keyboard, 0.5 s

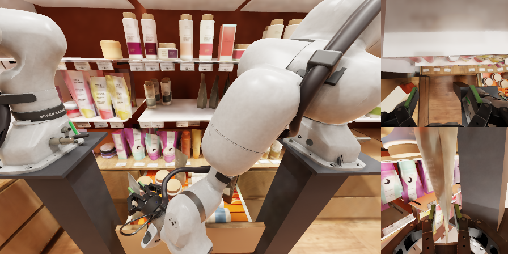R -215 471 367, -75 8 66, -66 -10 -74, 38. L -700 -105 547, 0 87 49, 100 -2 4, 91. Camera 851, 1 46 89, 100 -1 0

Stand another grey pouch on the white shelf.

R> r9 x38
